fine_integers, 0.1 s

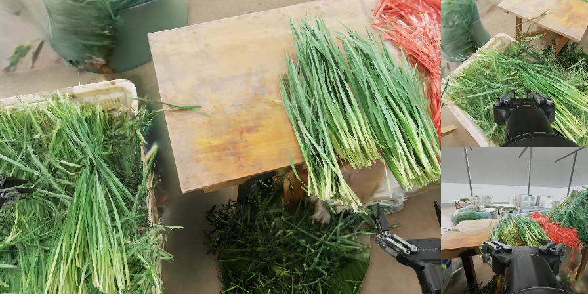R 424 -209 116, 96 15 -23, 15 -99 0, 104. L 397 546 24, 41 -25 -88, -54 -84 -1, 27. Camera 171 106 820, 42 5 -91, 12 -99 0
42411,-20936,11628,-23874,-1821,-18826,10360,39718,54551,2392,28108,-8266,7201,2738

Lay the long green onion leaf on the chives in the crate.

42411,-20936,11629,-23874,-1821,-18826,10360,43351,50635,6553,27399,-10114,7012,2796
